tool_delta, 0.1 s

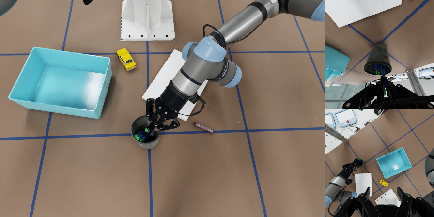R -188 341 433, 0 100 0, -85 0 53, 87. L -9 647 216, -51 70 -50, 70 0 -71, 10. Camera 802, 4 91 41, 100 -5 0

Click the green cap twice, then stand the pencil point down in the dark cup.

R500500500500500500501 L525499519500500500490
